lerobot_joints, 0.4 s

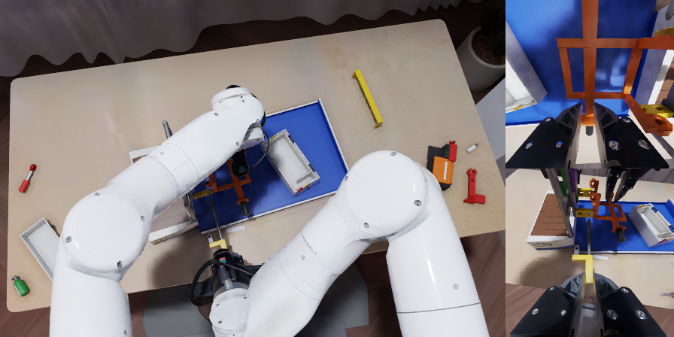R joints 1 -90 -36 -122 136 -39 -77, 279 54 92, 58 10 -81, 16 -99 0, 12. L joints 5 -87 27 -53 12 -26 -62, 534 26 69, 16 11 -98, -16 98 8, 14. Camera 172 15 999, 31 -4 -95, -14 -99 0
{"right_j1.pos": 1.4, "right_j2.pos": -89.8, "right_j3.pos": -36.5, "right_j4.pos": -122.3, "right_j5.pos": 135.6, "right_j6.pos": -38.8, "right_j7.pos": -77.4, "right_grip.pos": 14, "left_j1.pos": 4.9, "left_j2.pos": -87.1, "left_j3.pos": 26.5, "left_j4.pos": -52.7, "left_j5.pos": 12.4, "left_j6.pos": -26.1, "left_j7.pos": -61.9, "left_grip.pos": 16}

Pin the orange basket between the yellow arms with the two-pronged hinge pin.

{"right_j1.pos": 3.7, "right_j2.pos": -91.5, "right_j3.pos": -37.7, "right_j4.pos": -122.3, "right_j5.pos": 138.9, "right_j6.pos": -40.5, "right_j7.pos": -74.9, "right_grip.pos": 0, "left_j1.pos": 4.7, "left_j2.pos": -86.2, "left_j3.pos": 26.8, "left_j4.pos": -54.5, "left_j5.pos": 12.8, "left_j6.pos": -25.2, "left_j7.pos": -61.6, "left_grip.pos": 0}
